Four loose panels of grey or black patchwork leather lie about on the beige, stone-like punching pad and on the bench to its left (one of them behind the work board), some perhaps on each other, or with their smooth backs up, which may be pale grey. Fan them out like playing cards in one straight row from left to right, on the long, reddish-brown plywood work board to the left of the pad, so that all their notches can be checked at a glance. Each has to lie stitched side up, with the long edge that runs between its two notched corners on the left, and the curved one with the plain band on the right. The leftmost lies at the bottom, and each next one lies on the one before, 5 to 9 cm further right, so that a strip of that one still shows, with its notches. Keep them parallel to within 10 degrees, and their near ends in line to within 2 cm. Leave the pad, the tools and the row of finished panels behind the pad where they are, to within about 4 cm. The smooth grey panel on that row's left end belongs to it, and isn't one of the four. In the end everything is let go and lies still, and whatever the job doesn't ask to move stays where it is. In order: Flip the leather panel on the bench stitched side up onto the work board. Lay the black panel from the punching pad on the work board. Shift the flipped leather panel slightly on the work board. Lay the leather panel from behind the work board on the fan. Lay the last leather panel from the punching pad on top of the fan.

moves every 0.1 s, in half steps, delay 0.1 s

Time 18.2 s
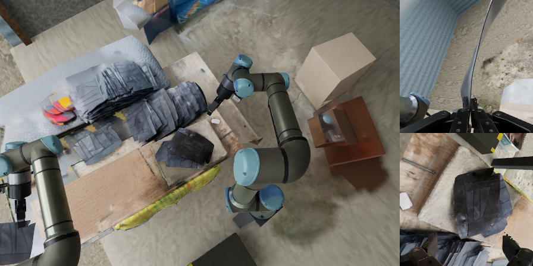C565 R509782412458585467459450423087 L321760273495554416441566546005

R430648493459472512500
R440632486462476512500
R450612481469482510500
R464586483476486508500
R477554487487492505500
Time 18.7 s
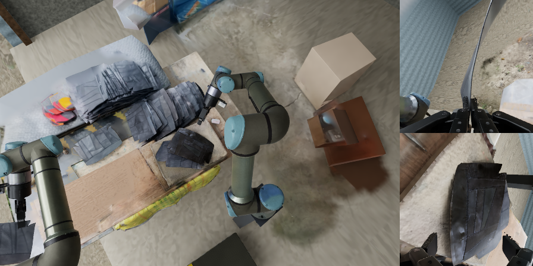C565 R495812410461567437479427435087 L321760273495554416441566546005

R490524493493496502500
R497506497
hold
hold
hold
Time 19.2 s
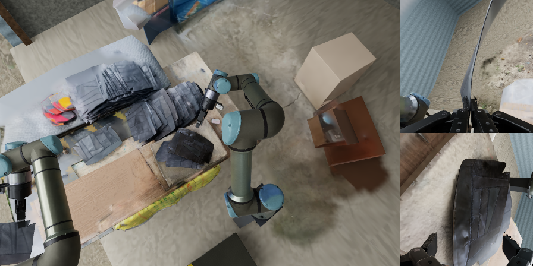C565 R493817409461564433482424438087 L321760273495554416441566546005

R500502500500500500460
R499504499500500500460
R499506499500500500460
R499506499500500500460
R499506499500500500473
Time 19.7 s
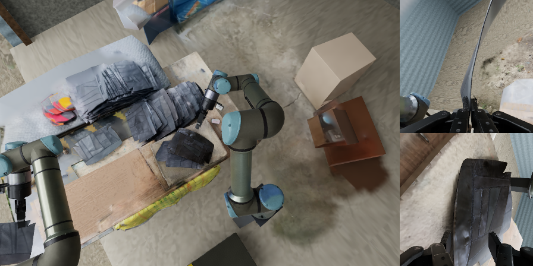C565 R493817409461564433482424438050 L321760273495554416441566546005

R499506499500500500483
R500506497
R499506499
R499506499
R499506499
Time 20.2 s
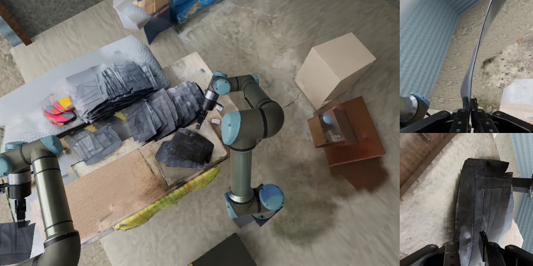C565 R493818408462564433482424438028 L321760273495554416441566546005

R500504497
R500506497
R499506499
R499506499
R497506497
